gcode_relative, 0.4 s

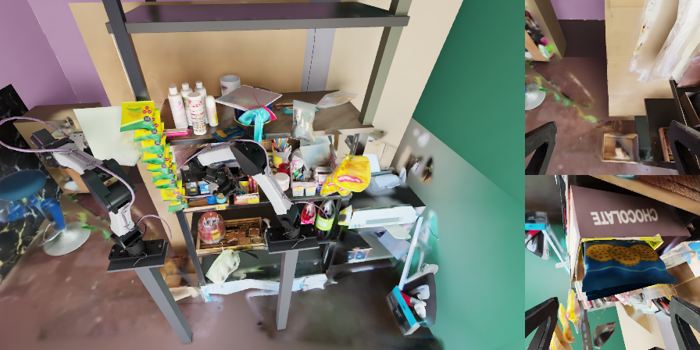R 243 -86 511, 35 -60 -72, 93 29 21, 89. L 273 470 692, 83 -2 -56, -1 -100 3, 90. Camera -606 -110 1281, 75 -10 -65, -13 -99 0

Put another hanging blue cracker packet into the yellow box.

T1 G91 G1 X-12.8 Y-4.4 Z15.6 A5.1 B-8.3 C-2.5 S89.5
